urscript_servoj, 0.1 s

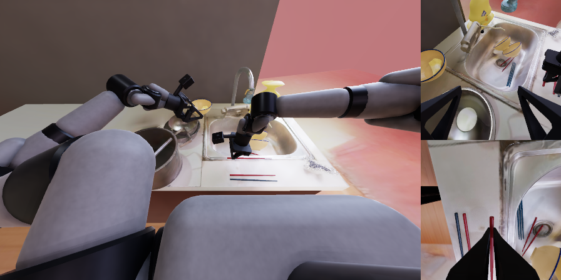R joints -75 45 -80 -125 39 62 -36, 359 -40 51, -8 17 -98, 100 -3 -8, 5. L joints -15 69 3 -139 58 47 -36, 501 120 184, 38 -72 -57, -88 -47 0, 89. Torso joints 628. Base. Camera 63 60 459, 69 0 -72, 0 -100 0
servoj([-1.3073, 0.7793, -1.3999, -2.1731, 0.6721, 1.0852, -0.6359]) # right
rq_move(240) # right
servoj([-0.2667, 1.1994, 0.0545, -2.4202, 1.0047, 0.8246, -0.6283]) # left
rq_move(3) # left
set_torso([0.628])
set_base([0.000, 0.000, 0.0000])

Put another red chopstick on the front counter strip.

servoj([-1.3082, 0.8202, -1.4276, -2.2348, 0.6801, 1.0852, -0.6127]) # right
rq_move(255) # right
set_base([0.000, 0.000, 0.0003])
